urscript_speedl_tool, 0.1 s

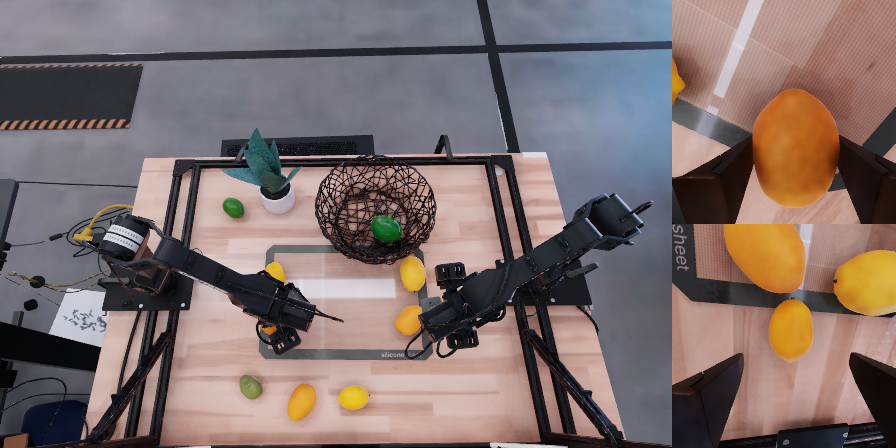R 253 913 214, -1 98 20, -11 -20 97, 74. L -153 980 193, 0 100 0, 50 0 -87, 56. Camera 1014, -1 91 42, 100 1 0

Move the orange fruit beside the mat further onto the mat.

speedl(in_tool([0.008, -0.003, 0.069, 0.03, 0.01, 0.00]), a=5) # right
rq_move(19) # right
speedl(in_tool([0.000, 0.000, 0.000, 0.00, 0.00, 0.00]), a=5) # left
rq_move(32) # left
